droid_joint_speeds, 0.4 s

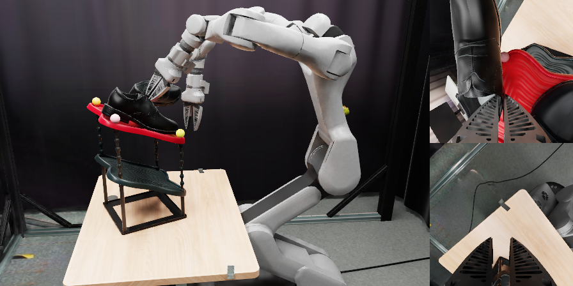R joints 74 -73 -156 -114 -120 59 -36, 433 -366 236, 9 10 -99, -77 63 0, 36. L joints -41 20 98 -109 -3 47 -61, 602 -105 438, 58 -20 -79, -53 64 -56, 7. Camera 504 1446 816, -9 -94 -34, -100 10 0

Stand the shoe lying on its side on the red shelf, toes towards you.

[0.00, 0.01, -0.01, 0.01, 0.00, -0.01, 0.00, 0.69, -0.36, -0.14, 0.39, 0.43, 0.14, -0.82, -0.07, 1.00]
